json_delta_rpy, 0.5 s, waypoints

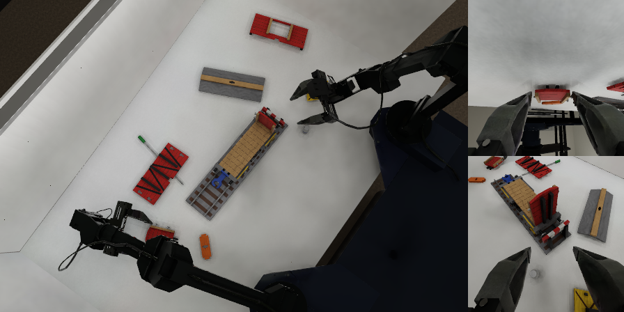R 263 -171 108, 49 58 -65, 76 -65 -1, 69. L 409 377 27, -60 -26 -75, 40 -92 -1, 68. Camera 177 251 1280, 13 -17 -98, -80 -60 0

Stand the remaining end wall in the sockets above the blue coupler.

{"right": {"position": {"x": -0.2, "y": 0.0, "z": -0.1}}, "left": {"position": {"x": -4.3, "y": -4.3, "z": -3.5}, "rotation": {"roll": -0.2, "pitch": -1.2, "yaw": -0.7}, "grip": 1.00}}
